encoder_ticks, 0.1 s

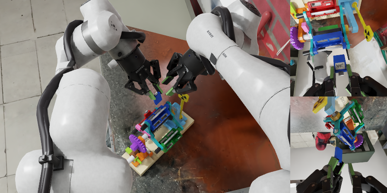R joints 10 -3 -15 -119 35 109 70, 527 -147 331, 0 56 -83, -100 -4 -2, 37. L joints -23 35 7 -71 -38 78 -44, 535 -109 297, -55 -41 -73, 54 -84 7, 27. Camera 2 62 1208, 50 -13 -86, -25 -97 0
2161,2013,1873,692,2449,3283,2843,37,1789,2445,2129,1239,1618,2940,1544,27

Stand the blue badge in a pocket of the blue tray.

2160,2044,1867,736,2445,3234,2807,37,1798,2453,2129,1210,1602,2962,1579,0
